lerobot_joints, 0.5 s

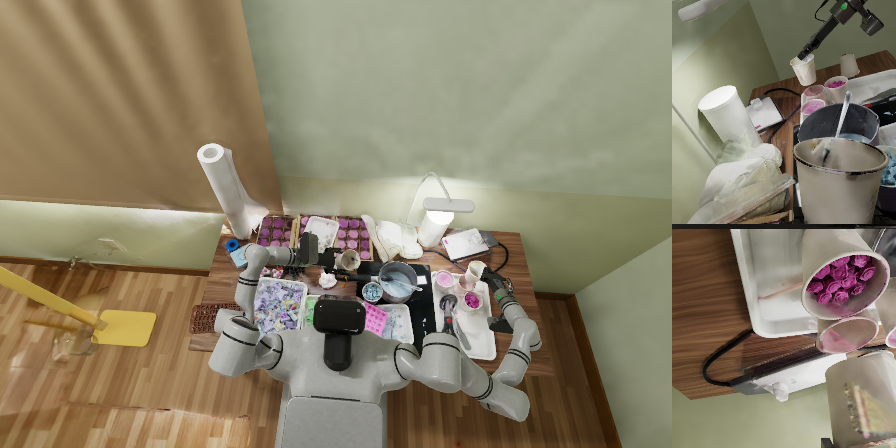R joints -12 88 -69 -71 -82 -43 -56, 393 -528 180, 86 2 -52, 5 99 13, 5. L joints -27 -116 78 98 113 87 -111, 363 6 237, 26 -78 -57, -94 -6 -34, 55. Camera -171 5 1347, 53 2 -85, 6 -100 1
{"right_j1.pos": -12.0, "right_j2.pos": 88.4, "right_j3.pos": -69.0, "right_j4.pos": -71.1, "right_j5.pos": -81.7, "right_j6.pos": -43.0, "right_j7.pos": -56.3, "right_grip.pos": 8, "left_j1.pos": -26.6, "left_j2.pos": -115.5, "left_j3.pos": 78.1, "left_j4.pos": 97.9, "left_j5.pos": 112.8, "left_j6.pos": 86.6, "left_j7.pos": -110.6, "left_grip.pos": 84}

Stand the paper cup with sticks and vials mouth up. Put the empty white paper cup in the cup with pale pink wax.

{"right_j1.pos": -12.0, "right_j2.pos": 88.4, "right_j3.pos": -68.9, "right_j4.pos": -71.1, "right_j5.pos": -81.7, "right_j6.pos": -43.0, "right_j7.pos": -56.3, "right_grip.pos": 0, "left_j1.pos": -27.7, "left_j2.pos": -116.1, "left_j3.pos": 85.8, "left_j4.pos": 96.1, "left_j5.pos": 111.7, "left_j6.pos": 77.8, "left_j7.pos": -111.8, "left_grip.pos": 75}
